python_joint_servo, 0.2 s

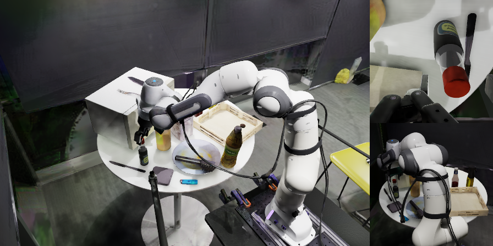R joints 33 18 5 -106 -3 138 3, 546 426 171, 19 16 -97, -62 79 1, 65. Camera -372 732 1031, 67 -39 -63, -50 -86 0
arm.servo_j([0.579, 0.322, 0.094, -1.848, -0.058, 2.407, 0.054])
arm.gripper.move(0.065)

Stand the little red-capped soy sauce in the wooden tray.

arm.servo_j([0.580, 0.352, 0.092, -1.846, -0.063, 2.446, 0.056])
